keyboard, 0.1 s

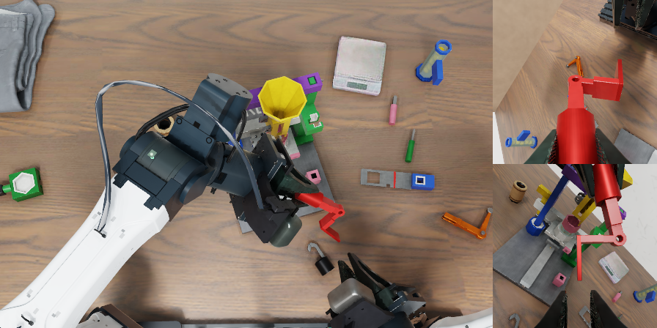R 140 660 83, -38 31 87, 66 -57 49, 16. L 80 627 174, 85 51 -12, -48 65 -58, 22. Camera 925, 0 95 33, 100 0 0

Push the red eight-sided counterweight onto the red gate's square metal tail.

L> a2 f6 w8 i3 q1 l2 x22
